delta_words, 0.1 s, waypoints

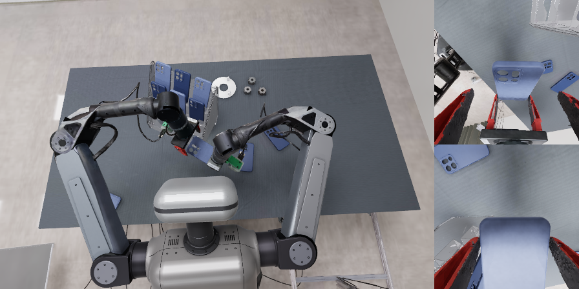R -5 881 237, -12 99 6, -46 0 -89, 70. L -96 798 280, 19 98 -9, 45 0 89, 93. Camera 1141, -1 95 32, 100 1 0

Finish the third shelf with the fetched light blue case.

R right 1 up 1 away 1 tipaway 0 close 12 L right 8 down 35 near 2 cw 1 close 1
